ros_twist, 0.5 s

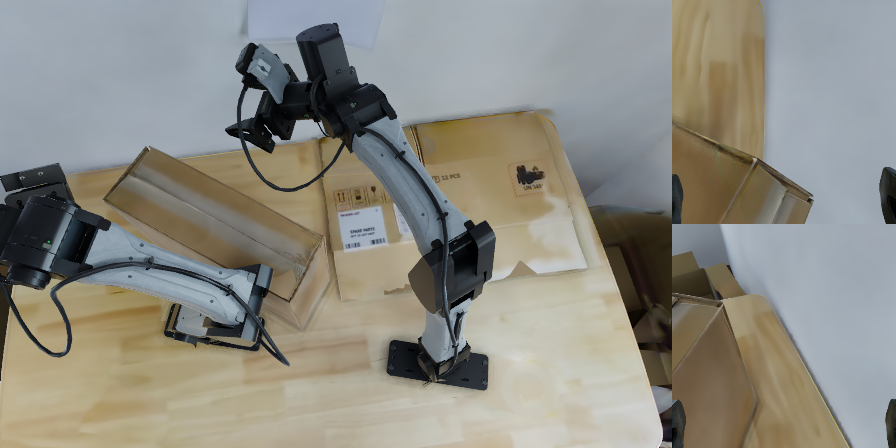R 321 184 345, 5 92 -39, 100 -6 -2, 97. L 86 392 375, 50 51 -70, 68 28 68, 97. Camera -99 -40 970, 36 6 -93, 16 -99 0

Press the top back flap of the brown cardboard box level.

finished: true
